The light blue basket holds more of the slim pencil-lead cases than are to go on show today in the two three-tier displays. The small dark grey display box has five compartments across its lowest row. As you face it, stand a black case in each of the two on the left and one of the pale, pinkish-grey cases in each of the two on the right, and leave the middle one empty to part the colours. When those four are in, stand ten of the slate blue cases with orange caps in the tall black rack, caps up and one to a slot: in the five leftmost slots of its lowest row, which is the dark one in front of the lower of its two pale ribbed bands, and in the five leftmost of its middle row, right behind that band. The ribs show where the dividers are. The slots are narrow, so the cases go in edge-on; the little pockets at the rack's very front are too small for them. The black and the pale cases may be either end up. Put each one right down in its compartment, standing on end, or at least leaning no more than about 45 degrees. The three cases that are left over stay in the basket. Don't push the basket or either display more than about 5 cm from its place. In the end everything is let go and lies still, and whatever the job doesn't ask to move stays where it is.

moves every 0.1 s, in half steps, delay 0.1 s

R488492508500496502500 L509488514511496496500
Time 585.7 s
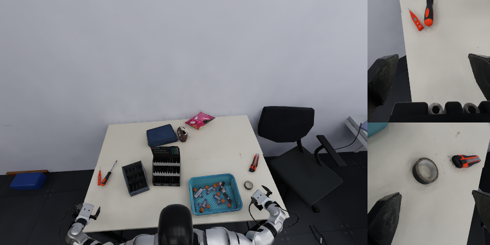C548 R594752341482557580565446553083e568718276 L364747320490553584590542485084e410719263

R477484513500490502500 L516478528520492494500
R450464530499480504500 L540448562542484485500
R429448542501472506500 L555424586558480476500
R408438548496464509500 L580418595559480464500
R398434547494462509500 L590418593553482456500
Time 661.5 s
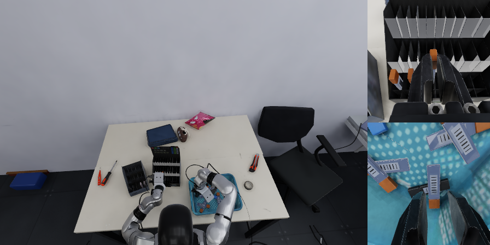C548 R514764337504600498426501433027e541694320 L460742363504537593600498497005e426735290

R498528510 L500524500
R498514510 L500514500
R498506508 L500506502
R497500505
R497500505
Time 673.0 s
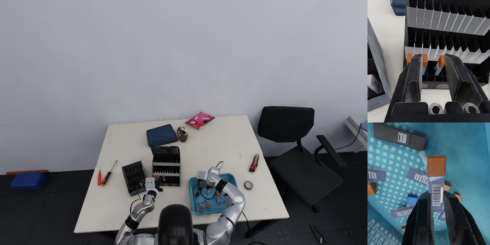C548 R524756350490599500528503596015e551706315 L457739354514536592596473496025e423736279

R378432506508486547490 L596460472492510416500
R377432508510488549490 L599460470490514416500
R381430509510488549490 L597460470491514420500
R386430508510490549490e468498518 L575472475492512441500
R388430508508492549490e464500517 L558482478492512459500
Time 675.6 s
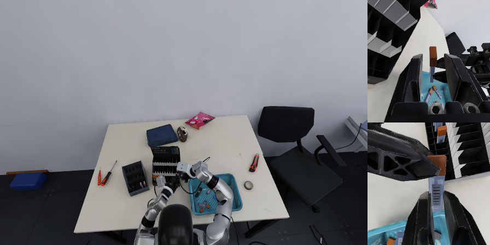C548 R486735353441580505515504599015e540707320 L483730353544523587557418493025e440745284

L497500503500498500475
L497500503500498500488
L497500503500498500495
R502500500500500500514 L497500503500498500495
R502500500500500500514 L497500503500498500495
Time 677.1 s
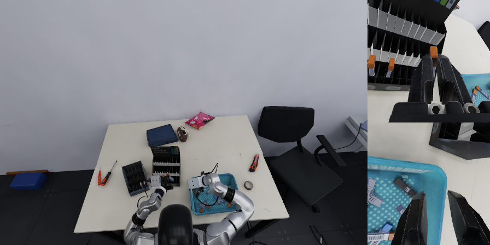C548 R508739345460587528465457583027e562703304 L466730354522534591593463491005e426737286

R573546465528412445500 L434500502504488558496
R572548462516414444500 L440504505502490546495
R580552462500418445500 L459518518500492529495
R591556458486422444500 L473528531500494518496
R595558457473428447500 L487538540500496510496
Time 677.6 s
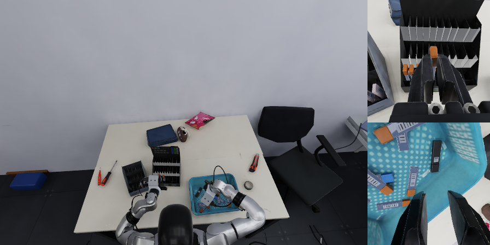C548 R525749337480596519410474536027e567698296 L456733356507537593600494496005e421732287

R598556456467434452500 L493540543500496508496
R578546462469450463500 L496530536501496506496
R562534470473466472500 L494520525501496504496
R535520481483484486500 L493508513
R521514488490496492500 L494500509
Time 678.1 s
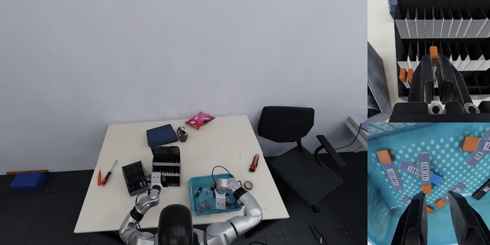C548 R539756331501600499400501503027e565700299 L456740362504538592600498497005e424733289

R512508492 L495496505
R508508493 L495496505
R505506495 L493494503
R505506495 L493494503
R505506495 L493494503
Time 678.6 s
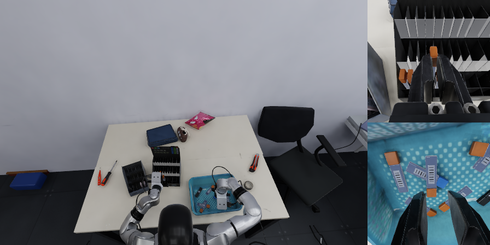C548 R541756330503600498400503502027e565700300 L456740363504538592600498497005e424733289

R503504495 L495496503
R501502496 L496498501
L496498501
hold
hold
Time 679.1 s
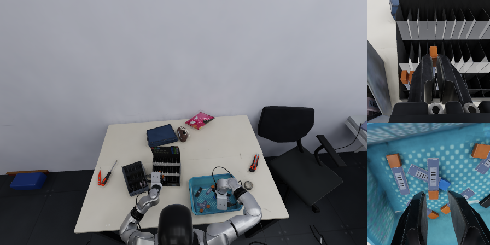C548 R541757330503600497400504503027e565701300 L456740363503538593600498497005e424733289

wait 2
R502518500 L502504500
R504534501 L502508500
R503544503 L502516500
R505542507 L502528498
R502536509 L503532497
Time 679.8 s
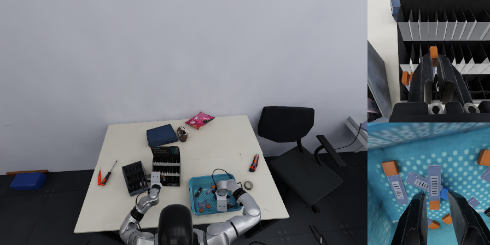C548 R541764329503600496400503503027e565703300 L455742363503537593600498498005e424734289

R503530507 L502530498
R503516507 L504520499
R501506504 L504514499
R501500504 L505508497
R499500504 L505508497
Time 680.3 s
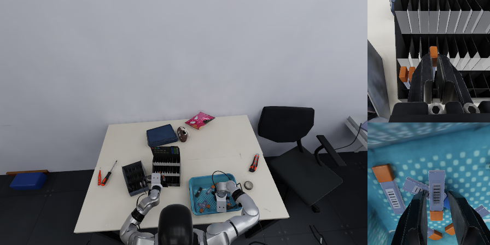C548 R542767329503600496400503504027e564706300 L455744363503537593600498498005e424735287

R499500504 L503508497
L503508497
L503506497
hold
hold
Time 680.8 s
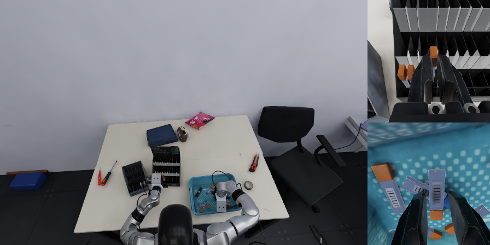C548 R542767329504600497400504503027e564706300 L456745363503537593600498497005e425735287

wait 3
L500512500
L500526500
R500500500502500502473 L500524500502500500514
R500500500502500502473 L498512502502500500510
R502500500500500500486 L500502502502500500507
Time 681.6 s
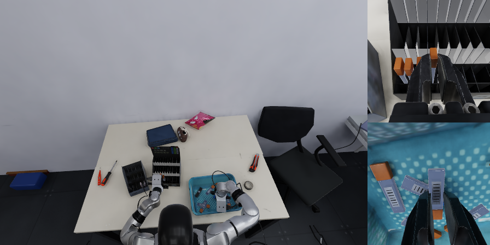C548 R541767330503600498400503503015e564706300 L456748363503537593600498497015e425736286

R502502498498500500486
R502502498500500500486 L499496496
L498492491
R500490498 L501476478498502500500
R500478498 L499462467496504499500
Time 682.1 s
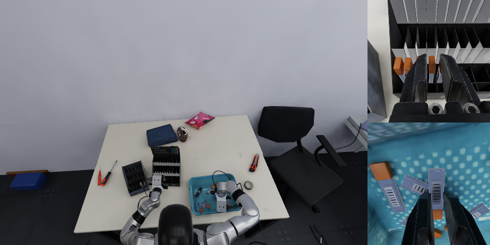C548 R542767330503600498400503504015e564705300 L456746361504537593600498497015e423734285

R481456504504496501490 L512452462487524493511
R459442510507492504490 L523450462477544485511
R423440516517486506490 L537454471464564470506
R397444523525480506490 L550454478457576454500
R375448528535474508490 L547462484456574439500
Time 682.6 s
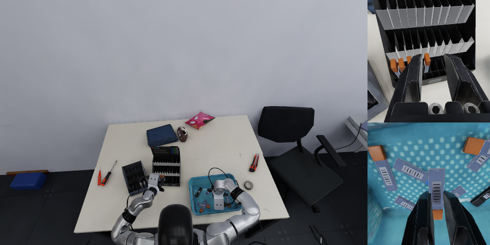C548 R532756333502600508400503495015e563703303 L462737355539549578592481465025e417726287

R370448531541470509490 L541464482458568431500
R376450532547468510490 L534464485465560425500
R377448537549466511490 L529464488469556424500
R379448537551464511490e442494549 L518478492479540438500
R377448537551462511490e436488548 L510484494485528454500
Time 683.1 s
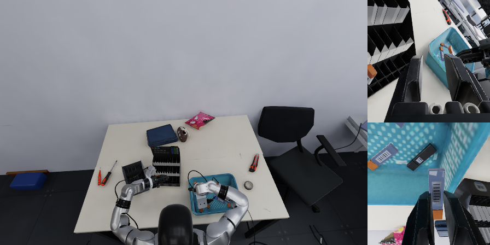C548 R503746341487592538405500469015e553705313 L470729351589528537545432443025e417720293

R384454534549462509490 L503490497493512476500
R383458532547462510490 L500488502498504489500
R412464530539472508490 L500486502
R439472526529480506490 L499486504
R472482516516490503490 L500488502
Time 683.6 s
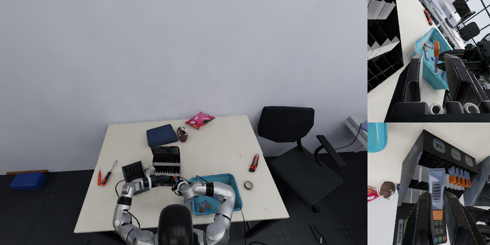C548 R481738347469576558416506447015e541704320 L471729350593521531536426443025e419721296

R486488509510494502490 L500488502
R495492505 L500490502
R495494505 L500492502
R495494503 L500494502
R495494503
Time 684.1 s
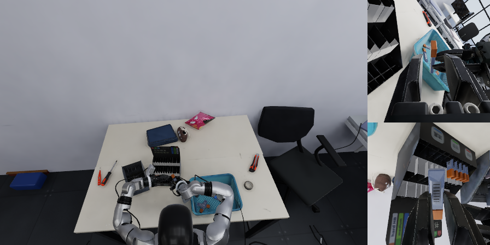C548 R479737348467574559417508445015e540704321 L471728351593520531535426443025e419720296

R496494501
R498496502
hold
hold
hold
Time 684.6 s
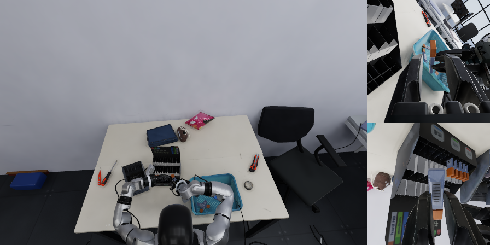C548 R479737348467573560417508445015e539704321 L471728351593519531534426443025e419721296

L515504505
L533508509
L541508511
L539510508
L523508505
L512506501
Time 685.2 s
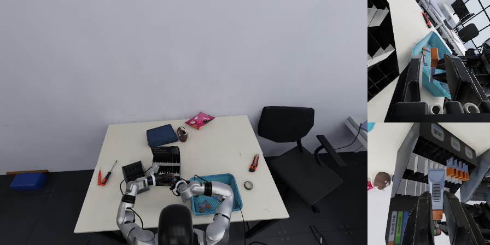C548 R479737348467573560417508445015e539704321 L477729353593519531535426443025e422722298

L504502501500500500475
L504502499500502500475
L504502499500502500488
L504504499500500500495
R500500500500500500514 L502504498500500500495
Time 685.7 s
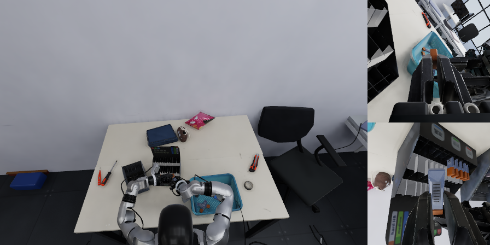C548 R479737348467573560417508445015e540704321 L477729353593519531534426443005e422722299

R500498498500500500514 L502504498500500500495
R508490492496502501511 L502504498
R516484483493506503500
R539490480475524511500 L491500502502496509495
R556498479459540520500e547484482 L481500504504490517496
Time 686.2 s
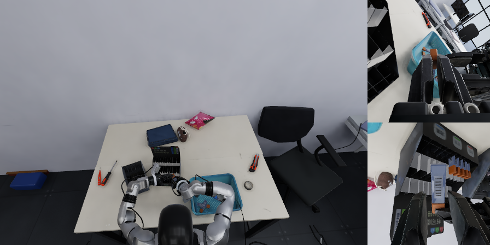C548 R482734347469574559414505449027e543703319 L477729353593520532536426443005e421722298

R574516487443562528500e557490472 L457496511513474536495
R579528493436574533500 L439490515518462547495
R577538496437584535500 L426486521525450555496
R579534503441590534500 L424482522528444557495
R579532505450596532500 L419480523533438556496
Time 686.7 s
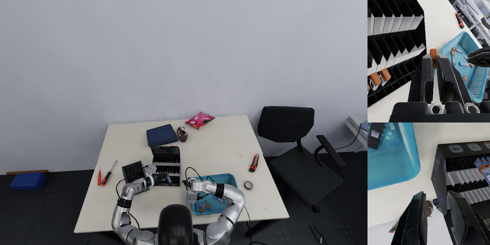C548 R499739345478589539404473507027e553703313 L465731357567545559574453452005e417721293

R580530507452600531500 L415476524536434553496
R576528506460600526500e526498475 L416478529537432545496
R572528506464596523500e520494482 L417476531536432541496
R577532504466600517500 L433482543530446531496
R575536504466602515500 L453492549520460523496
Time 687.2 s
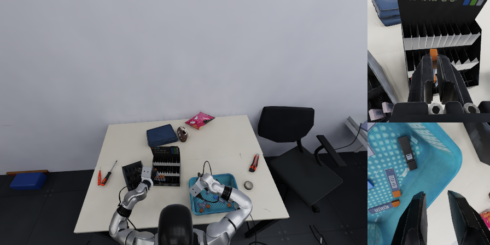C548 R514745348484595527441469575027e558705308 L449728363517541590599490486005e417722290

R583536506467608511500 L471502557512476513496
R585536504467610509500 L481506559507484508496
R591538503468610507500 L485508548503490507496
R595540504468608505500e494494507 L490508535501494504496
R598542503469604503500e492492510 L490504518
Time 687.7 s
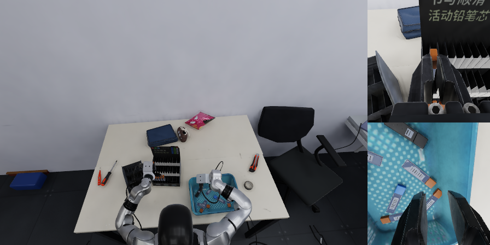C548 R532752351494599514516487598027e558706309 L447729374505537593600497496005e421724295

R598542499467602501500 L494500509
R579536497473580500500 L495496505
R560526497480558500500 L495494505
R534514495488530499500 L495494505
R517506496494514499500 L495494503
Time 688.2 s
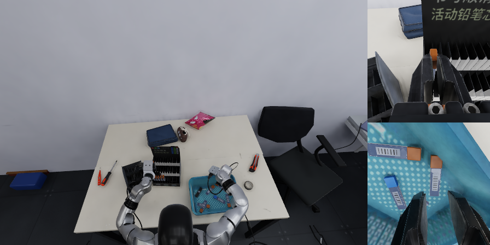C548 R547758352497600499565502576027e555706311 L446729375504537593600497497005e421724296

R507502495 L498496502
R503502497
R503502497
hold
R503502497
hold
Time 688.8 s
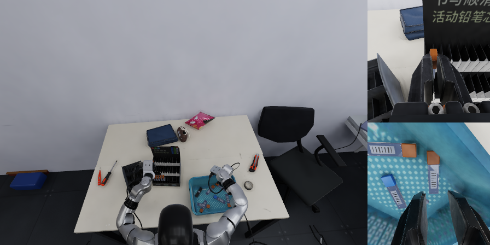C548 R548758352497600499566503575027e555706312 L446729375504537593600497497005e421724296

hold
hold
R500516500 L496504501
R500534498 L493508503
R500548498 L493516503
R500550500 L494526501
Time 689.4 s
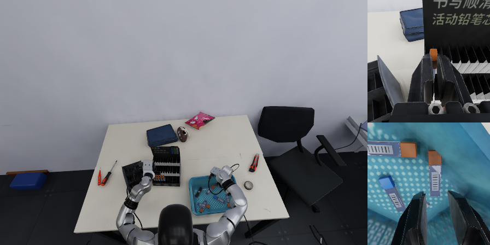C548 R548764351498600498566503575027e554709311 L445730375504536593600497497005e421724296

R497540503 L496530499
R497532503 L498530500
R500518502 L498522500
R500510500 L498514498
L498510498
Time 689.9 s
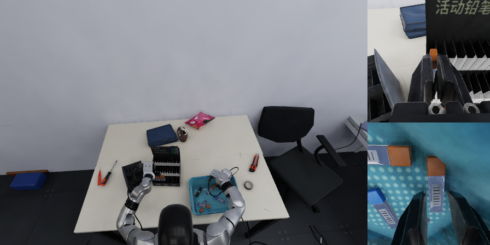C548 R548769351498600498566503575027e553712311 L445733376503536593600497497005e421725295

L498510498
L498508498
L498508498
L498506498
L498504500
hold
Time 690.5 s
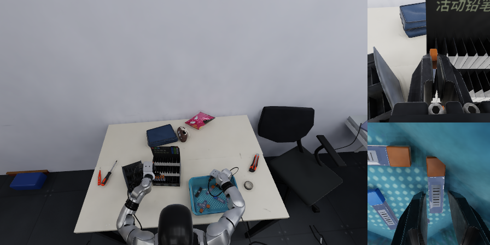C548 R548769351497600499566503575027e553713311 L445734375504537593600497497005e421726295

hold
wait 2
R500500500 L500510500
R500498500 L502520500
R500498500500498500473 L502528500
R500500500500498500473 L506530501
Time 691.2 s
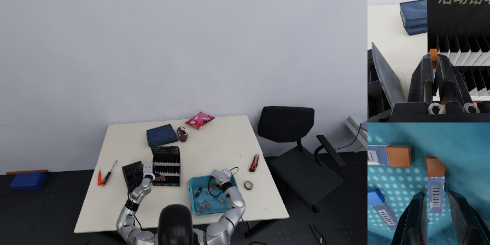C548 R548769352497600499566503575015e553713311 L445737375503537593600497498005e422727294

R500500500498498500486 L504520501500500500514
R500500500498500500486 L504510501500500500507
R500500498500500500486
hold
R500490500 L503498497
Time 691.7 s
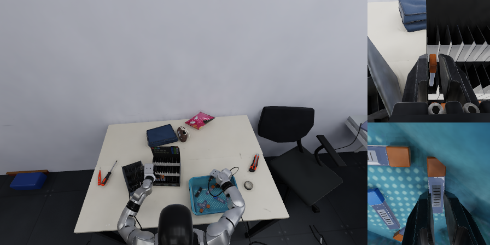C548 R548769352497600499565503576015e553712311 L445739375503537593600498498012e422728293

R500482500 L502494492
R502456500 L504482480
R501432504 L502468470
R491420504504498501490 L520460455501504486514
R479422502503494503490 L536460446500508471514
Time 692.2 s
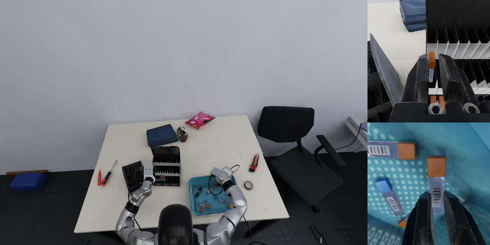C548 R547760352496600499565504576015e555707311 L446736371504537593600496498017e421729291

R444422502510486512490 L564466442498514451508
R415420504514480521490e501452504 L580472442497516438500
R389430502516472530490e494462507 L599478438494514423500
R382442499515470534490 L608478435492512416500
R371462499517466536490 L610480436490510416500
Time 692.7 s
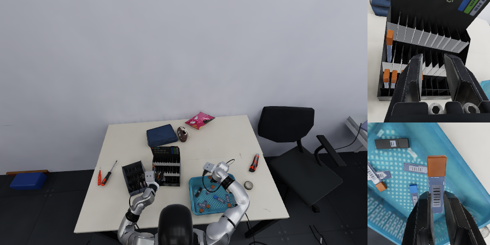C548 R529745352481598505551506586015e554700313 L463731358529533590586450491025e425735285

R361462507522464542490 L606482437489508418500
R363466507522466542490 L583488448491506439500
R370466506518468541490 L562492460493504458500
R374464507516470538490 L534496477498504481500
R376466508513470536490 L521498486500504492500
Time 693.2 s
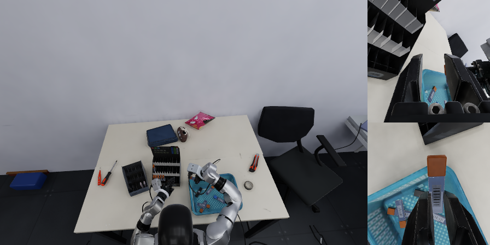C548 R499739352452588507525506597015e547705317 L478728349542523588557418494025e436745280

R408474509511480527490 L512500492
R437476509508488520490 L512500492
R472482508506496511490 L512500492
R487486505503498505490 L512500492
R495488505 L510500494
